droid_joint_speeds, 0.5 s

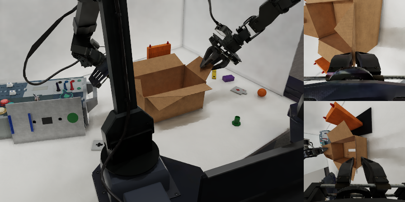R joints 12 1 45 68 34 -36, 331 -108 149, 30 61 -74, -3 -76 -64, 21. L joints 6 7 37 -62 51 45, 362 187 150, 25 -67 -70, 4 73 -68, 2. Camera -395 415 586, 76 -33 -56, -39 -92 0

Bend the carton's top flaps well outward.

[-0.04, -0.07, -0.01, -0.11, 0.06, 0.09, 0.67, 0.00, 0.00, 0.00, 0.01, 0.00, 0.01, 1.00]
